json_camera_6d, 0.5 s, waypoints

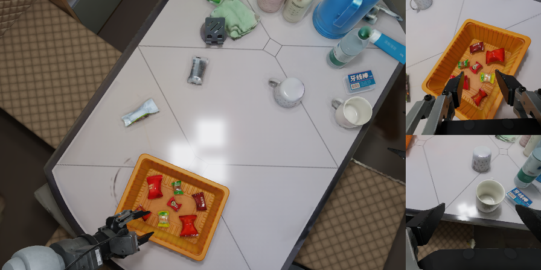R 477 -12 966, -67 -23 71, 42 -90 9, 100. L -130 211 934, 57 -13 82, 19 98 2, 46. Camera 1110, 2 -13 -99
{"right": {"position": [0.477, -0.012, 0.966], "rotation": [-0.619, -0.359, -0.698, 0.417, -0.904, 0.095], "gripper": 0.100}, "left": {"position": [-0.130, 0.211, 0.934], "rotation": [0.802, -0.145, -0.579, 0.192, 0.981, 0.020], "gripper": 0.046}}

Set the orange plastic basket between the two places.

{"right": {"position": [0.442, -0.064, 1.006], "rotation": [-0.842, -0.056, -0.536, -0.012, -0.992, 0.122], "gripper": 0.100}, "left": {"position": [-0.133, 0.269, 0.953], "rotation": [0.872, 0.277, -0.403, -0.274, 0.959, 0.067], "gripper": 0.046}}
